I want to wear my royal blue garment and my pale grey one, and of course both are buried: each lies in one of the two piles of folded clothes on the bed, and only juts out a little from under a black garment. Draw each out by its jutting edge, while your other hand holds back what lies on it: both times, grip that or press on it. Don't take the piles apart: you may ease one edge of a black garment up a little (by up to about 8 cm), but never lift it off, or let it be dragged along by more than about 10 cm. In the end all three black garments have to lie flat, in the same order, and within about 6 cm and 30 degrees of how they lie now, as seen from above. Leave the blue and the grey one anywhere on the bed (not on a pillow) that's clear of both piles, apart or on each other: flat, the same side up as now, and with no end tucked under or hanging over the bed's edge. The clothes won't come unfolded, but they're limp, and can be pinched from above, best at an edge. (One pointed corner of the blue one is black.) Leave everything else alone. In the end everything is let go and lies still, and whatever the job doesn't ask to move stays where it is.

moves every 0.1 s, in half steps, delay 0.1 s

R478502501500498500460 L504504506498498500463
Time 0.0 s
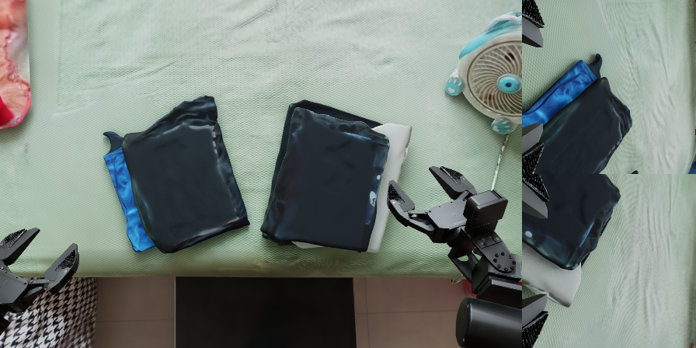C585 R575679270473560576595502532083e573630141 L388681238531558575593495465083e424625128

R456502500500498500460 L505506514498496500463
R434502498498494500460e520492495 L511508521498494500467e480488493
R426502500498492498460e532490498 L513510523496492500479e475484489
R440502499498492498460 L513510513494496500494
R434502496498492500463 L513510517496494500500
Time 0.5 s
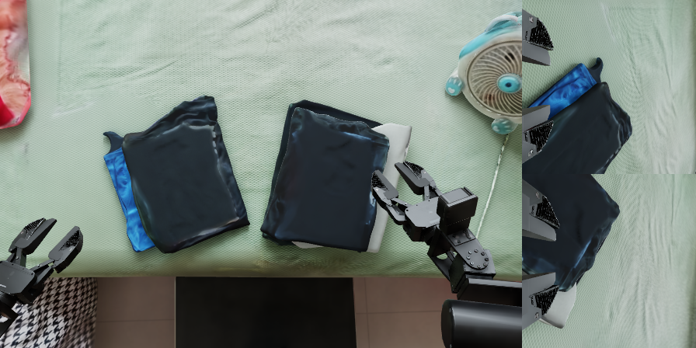C585 R561680270471561574593501536025e576629141 L390683242527560575595494470046e421623128

R432502500498492498476e521500511 L511510521494490502500e486492497
R422498502498490500492e527500518 L515510523494488502500e480490497
R424500500498488498500 L515512519492490500500
R422500502498488498500 L515514519492488500500
R426502502498488498500 L513508525494486502500
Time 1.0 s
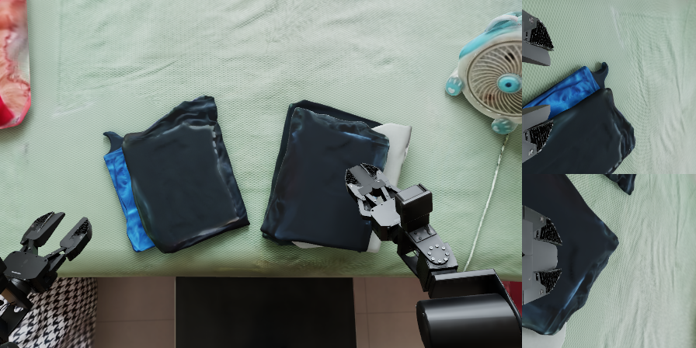C585 R543682269467564570590500543000e578630145 L391687247518566573598494482046e420624129

R424500502498486498500e512512535 L515510525494486500500e489504509
R424502502496486498500e512512541 L515510525494486500500e483502511
R426500502498486498500 L515512519492486502500
R426502502498486498500 L515512521492486500500
R426506500496488498500 L513512525492484500500
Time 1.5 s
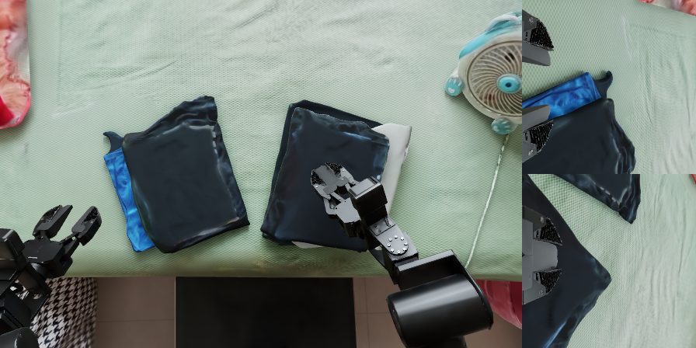C585 R525683269460566563585500553000e578633154 L394690252507571570600494497046e420626133

R426506502496488498500 L511512525492484502500e498516528
R426506502498486498500e493514550 L515512525494486500500e496514528
R426508502498486496500e493514552 L513514521492486500500
R430510500496486496500 L513514521492484500500
R426510502496488498500 L513512525494484500500
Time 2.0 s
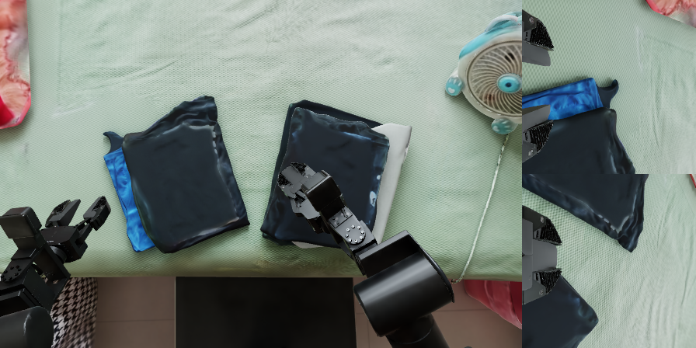C585 R506685269455570556578499563000e575637165 L396695256496577564599495513046e422632141

R428514502498488498500 L511514523494486502500e506516534
R428514500498488498500 L511518521492486502500e500512532
R432518500496488496500 L511520517492488500500
R430520502496488498500e475506551 L511520519494488500500
R432522502498490498500 L509522515494486500500
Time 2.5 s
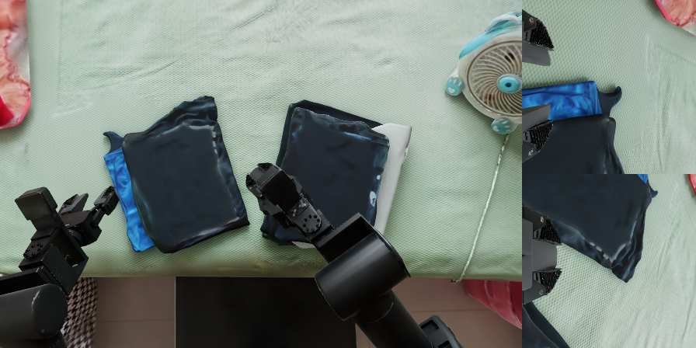C585 R488689269451572549571500570000e568640175 L397700260486581557597498526046e426636149

R436528502498492496500 L509522515494488500500
R438532498498492498500 L507520512496490500500e493504520
R450530501498492498500e484500533 L505518510496492500500e483500513
R466524502e494498532 L504516506496496500500
R478520505 L506512506498496500500
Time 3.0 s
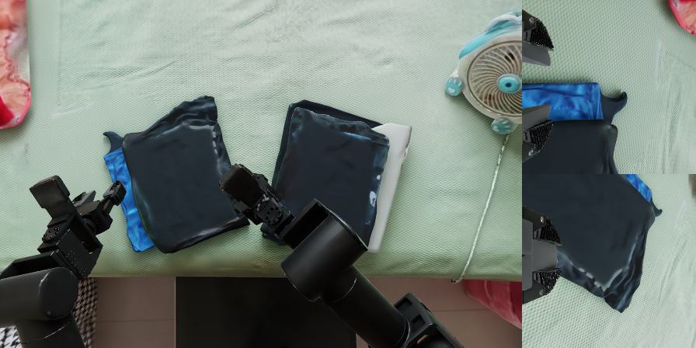C585 R475696269450574545567500574000e562640183 L399704263481583552594500534046e427638154

R482524501500496500500 L504510506
R484524499 L502510504e478496501
R490518501 L500508504498498500500e472494498
R490514499e505496520 L500508498
R492510502e511496525 L502506502
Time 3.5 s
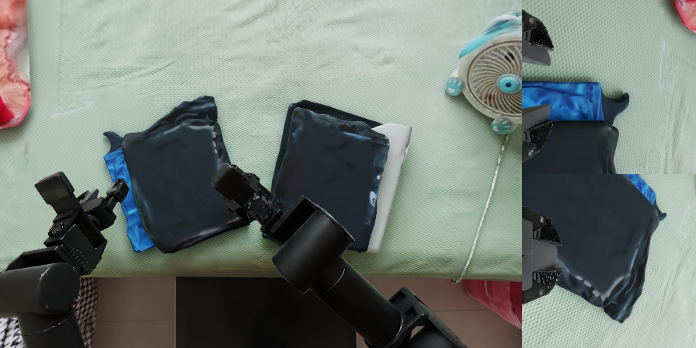C585 R470701268448574544566501575000e561640186 L399707263480584551593500536046e425637155

R498510506500498496500 L502504502
R496510502 L502504502500498500500e478494497
R494508502 L500504502e474492497
R492510500 L500508498
R494504502e509496515 L502506498
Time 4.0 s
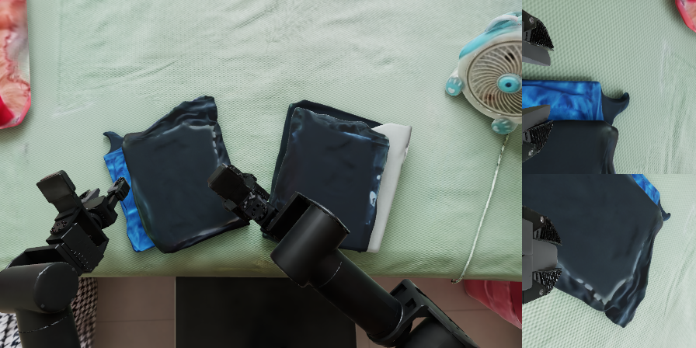C585 R470703269449575543565500576000e562639189 L399707264480584551593500537046e422637155

Re511496515
R504500506 Le488496499
Le488496499
hold
hold
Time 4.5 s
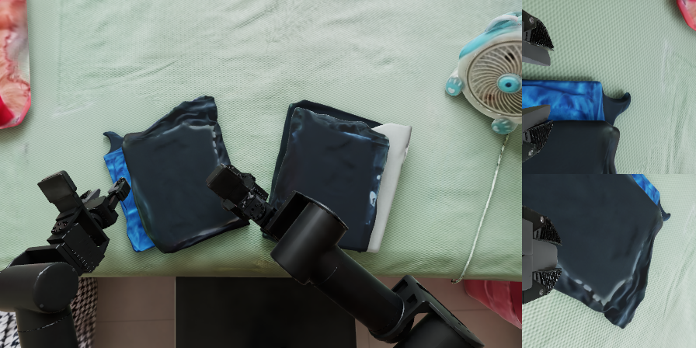C585 R469704269449575543565500576000e562639191 L399708264480584551593500537046e421636155

hold
hold
hold
hold
hold
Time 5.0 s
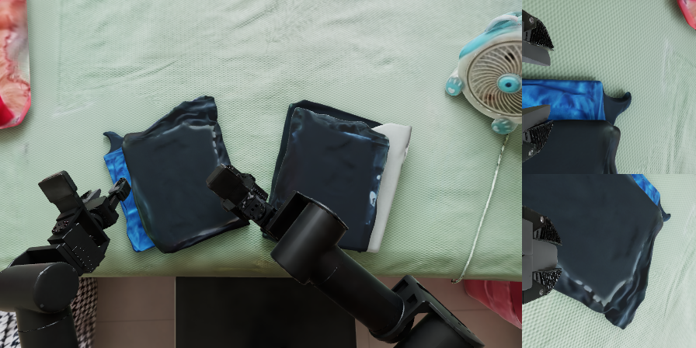C585 R469704269449575543565500576000e562639191 L399708264480584551593500537046e421636155

hold
R500516502 L500516500
R500530502 L500530500
R502534498 L500532498
R498526498 L500526498
R498518498e509496513 L500516500e480494501
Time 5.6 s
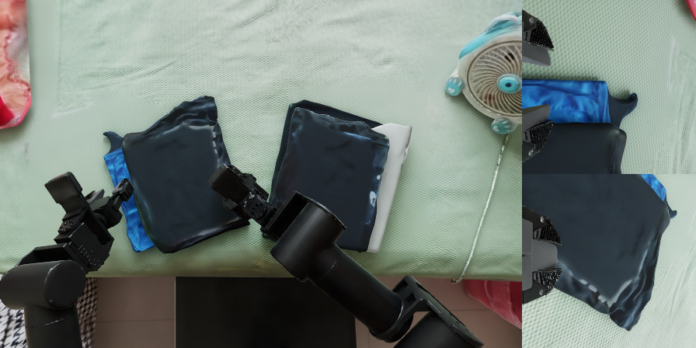C585 R470709270449575544565500576000e563639191 L399714264480584551593500537046e420636155

R498514498e511494517 L500514502e476492501
R502512502 L500512500
R500512498 L502512498
R500512498 L500512500
R498512500 L500512500
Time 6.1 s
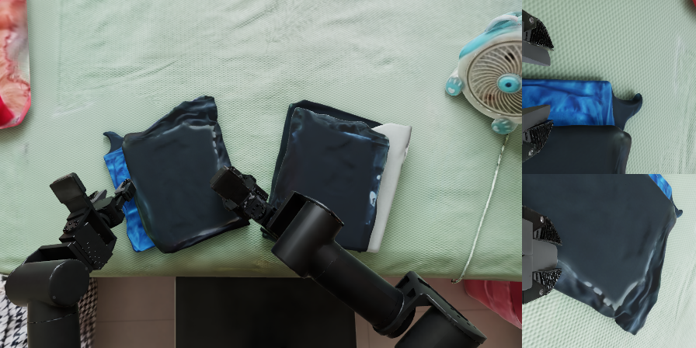C585 R470713269449575544565500576000e564638193 L399717264480584551593500537046e417635155

R498512498e507496512 L500510502e486496503
R498506500e509494515 L502508502e482494503
R504504500 L504504500
R502504500 L506504498
L506504498
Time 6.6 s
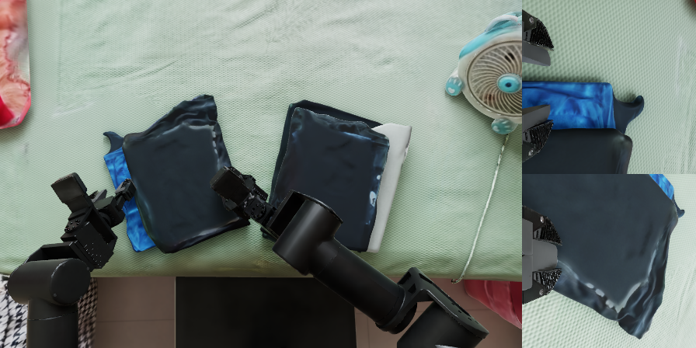C585 R469714269449574543565500576000e564638195 L398718264479583551593500537046e415634155

L506504498
L506502498
L506502498
L504502498
L504502498
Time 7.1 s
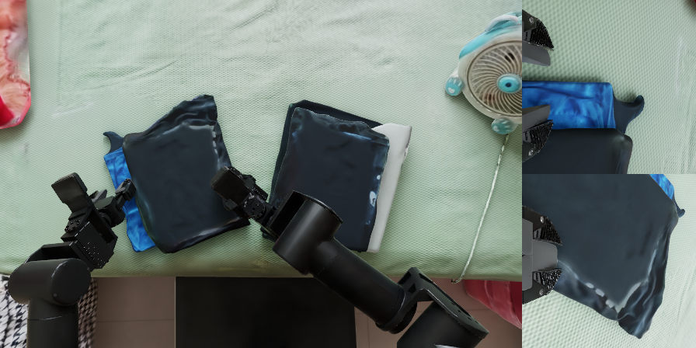C585 R469714269449574543565500576000e564638195 L399718264479584551593500537046e415634155

L504502498
L504502498
L504502498
L504502498
hold
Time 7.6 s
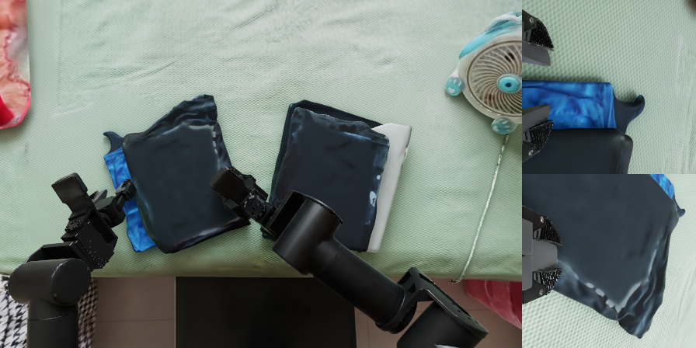C585 R469714269449574543565500576000e564638195 L399718264479584551593500537046e415634155

hold
hold
hold
R500504498 L502502498500500500460
R500508498 L502502498500500500460
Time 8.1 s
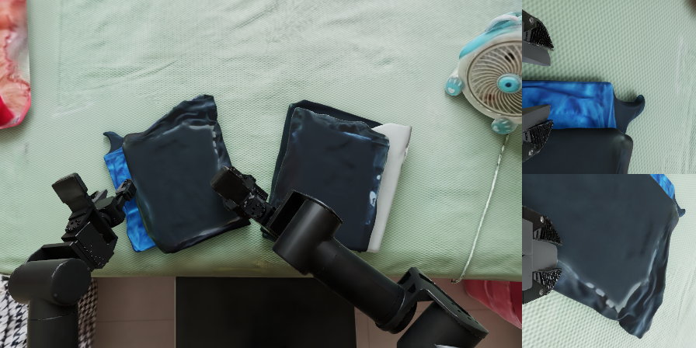C585 R469714269449574543565500576000e564638195 L399718264480584551593500537038e415634155

R500510498 L498502498498498500463
R498504498 L496502496498498500481
R500504496e506498506 L504502498500500498492
R500504496e508498506 L506500498500500498492
R500504496 L506500498500500498492
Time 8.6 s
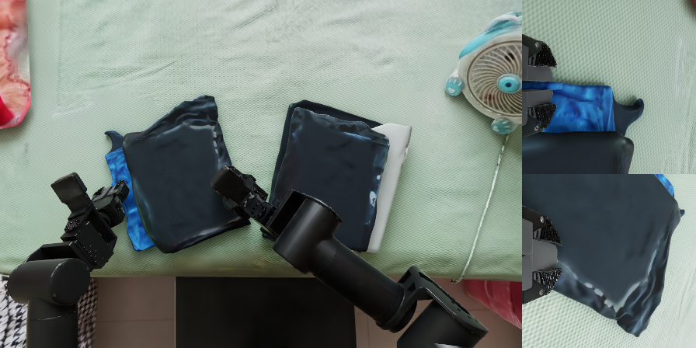C585 R469715270449574544565500576000e564637196 L398718264479584551593501537010e415635155

R500504496 L504502498
R500504496 L504502498
R500504496 L504502498
R500504496 L504502498
R500504496 L504500498
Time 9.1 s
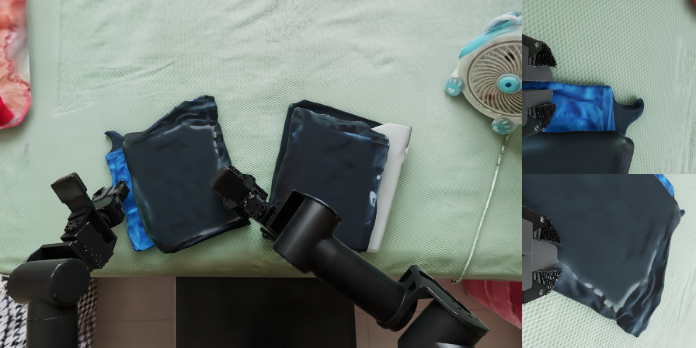C585 R469715270449574544565500576000e564637196 L398718264479584550593501537010e415634155

R500504496 L504500500
R502504496 L504502500
R502504496 L504502500
R500504496 L504500500
R500504496 L504500500
R502504496 L504500500
R502504496 L504500500
R502504496 L504500500
R500504496 L504500500
R500504496 L494498500
R502504496 L486496497
R502506496 L464492496
R502506496 L444488495
R502506496 L426488494500498506492
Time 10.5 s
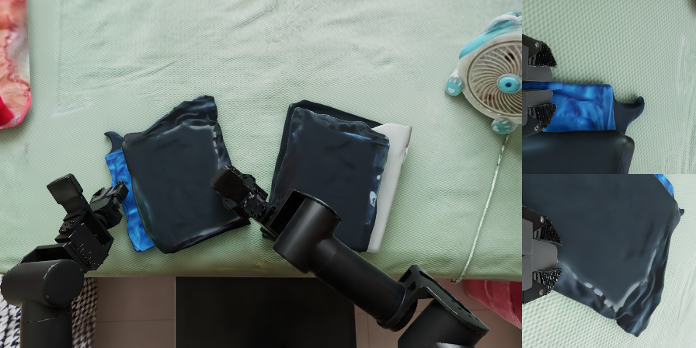C585 R469715270449574544565500576000e565637197 L397717263484585551593497535010e413633155

R502508496e509494513 L416488495500496508492
R504508496e511494515 L426488498502496508492
R506506498 L442488501502496508492
R508506500 L448488501502496508492
R508506500 L448488501502496506492
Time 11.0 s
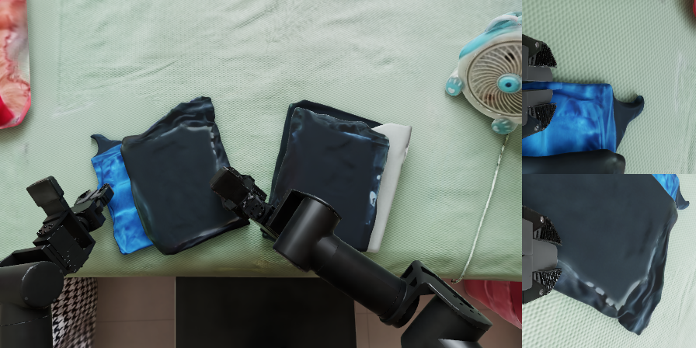C585 R468715269449574543565501576000e565637198 L388717262483585550594498535010e408631155

R506506500 L448490501502496506492
R506506500 L454490503502496506492
R506506500 L458490504502496506492
R506506500e509494511 L456488503502496508492
R506506500e511494513 L456488503502496508492
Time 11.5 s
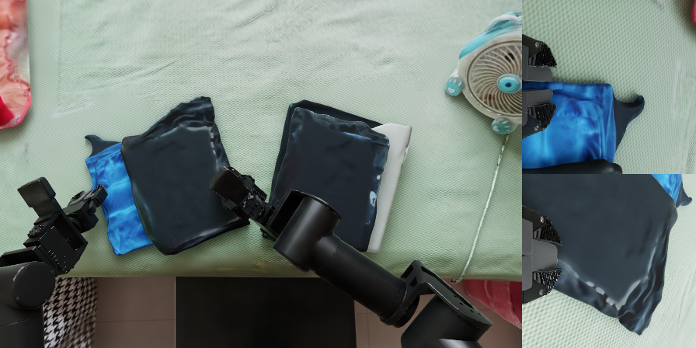C585 R468715269448574543565501576000e566636198 L385717261484585550594497535010e406630155

R506506500 L456488503502496508492
R508506498 L458490504502496506492
R508506498 L462490504502496506492
R508506498 L466488504502496508492
R508506498 L468488504502496508492
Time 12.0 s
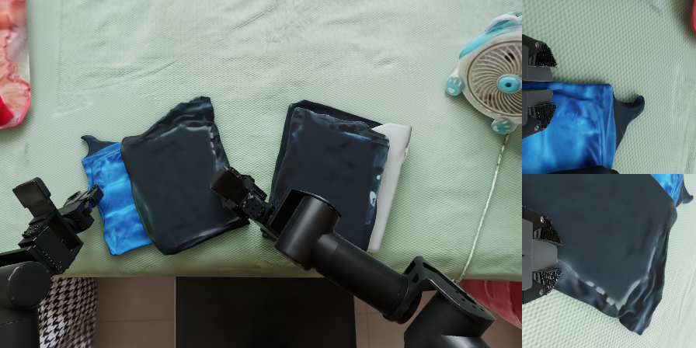C585 R468715269448574543565501576000e566636200 L383717261484585550594497535010e405630155

R508506498 L470488504502496508492
R506506498 L478490505502496504492
R506506498 L488494505
R506506498 L494496506
R506506498 L498496504
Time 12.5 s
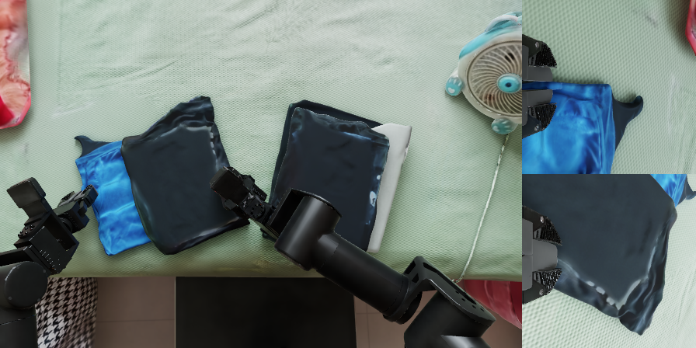C585 R468715269448574543565501576000e566636200 L379716261480584550593500537010e405630155

R506506498 L500496504
R506506498
R506506498
R506506498
R506506498
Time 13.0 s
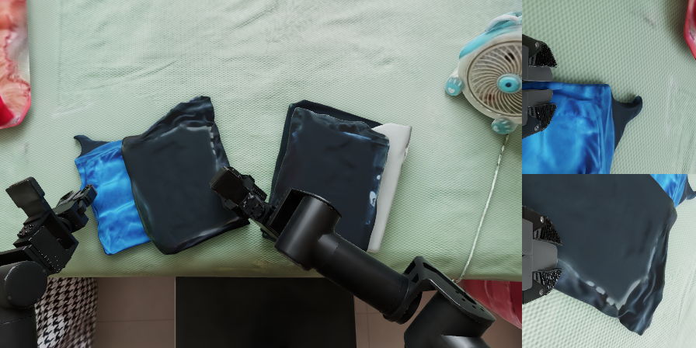C585 R468715269448574543565501576000e566636200 L378716261480584550593500538010e405630155

R506506498
R506506498
R506506498
R506506498
R506506498
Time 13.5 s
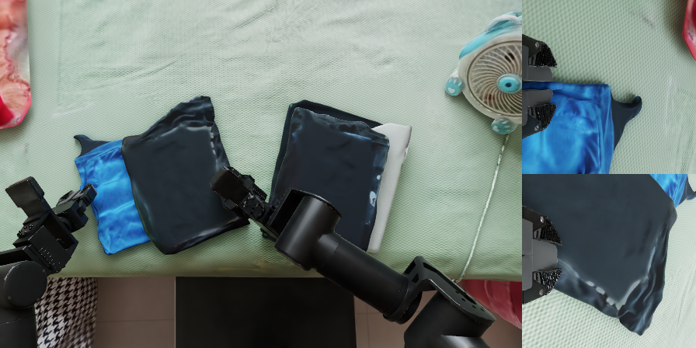C585 R468715269449574543565501576000e566636200 L378715262480584550593500538010e405630156

R506506498
R506506498
R506506498
R506506498 L486502499
R506506498 L470502498
R506506498 L442500497
R506508498 L422498496
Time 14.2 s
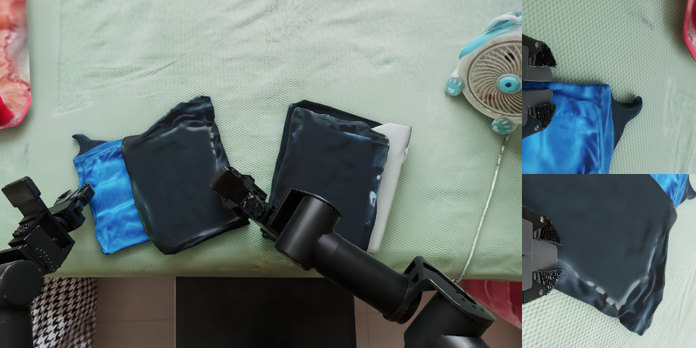C585 R468715269449574543565500576000e566636200 L374716262481584551593498537010e402629157

R506508498 L414498493
R506508498 L420498493
R506508498e507494510 L446500493
R506508498e509494511 L454500495
R506506498 L460502496
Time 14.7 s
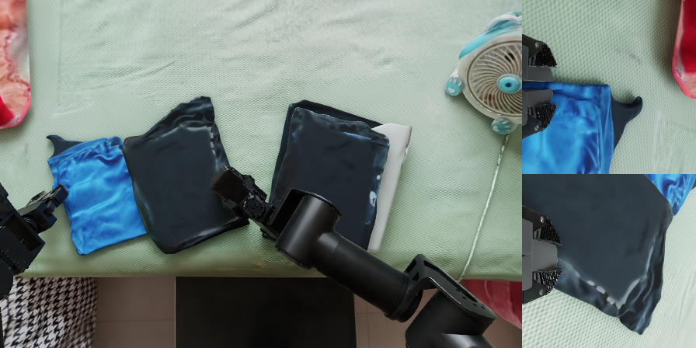C585 R468716269449574543565501576000e567635201 L359715261481584551593499537010e396625159

R506506498 L456500496
R506506498 L466502496
R506506498 L472502496
R506506498 L478502495
R506506498 L482504495
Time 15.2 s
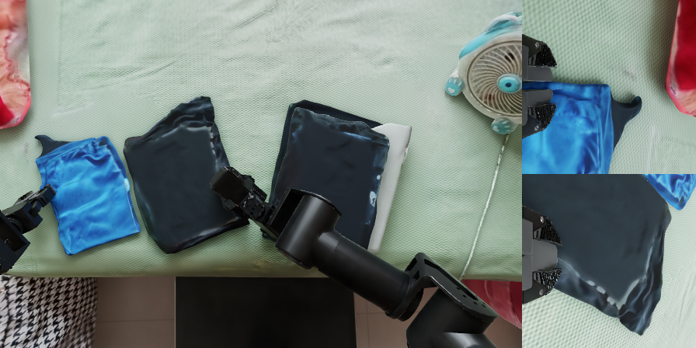C585 R468716269449574543565500576000e567635202 L352714261480584551593499538010e393623162

R506506498 L486504495
R506506498e507494510 L486504495
R506506498e509494511 L488504495
R506506498 L486502495
R506506498 L488502495
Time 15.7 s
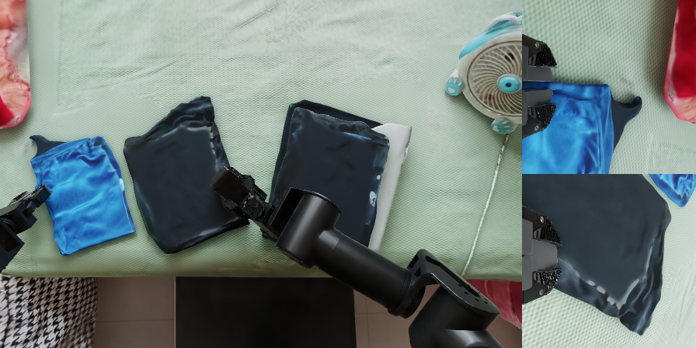C585 R468716269449574543565500576000e568634203 L349715261480584551593499538010e392623162

R506506498 L492504496
R506506498 L496504496
R506506498 L498504496
R506506498 L498504496
R506506498 L498504496
R506506498 L500504496
R506506498 L500502496
R506506498 L500502496
R506506498
R506506498
R506506498
R506506498
R506506498
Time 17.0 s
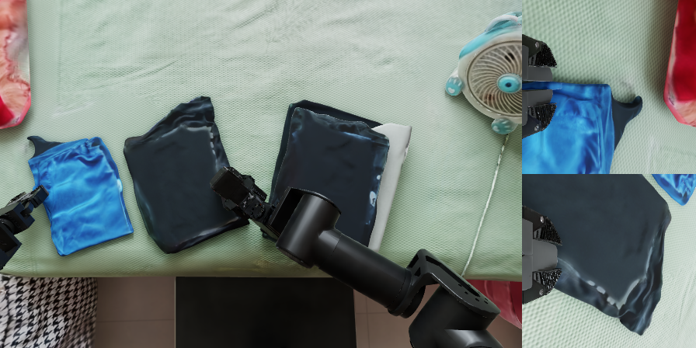C585 R468716269449574543565500576000e568634203 L348715261480584550593500538010e392622162

R506506498
R506488498500500500540 L502490500500502500523
R506470498500500500540 L502482500500502500523
R502450502500504500538 L516460503502504500519
R494436504500506502520 L528446504502506500508
R496426506502510506509 L560440507504510500500
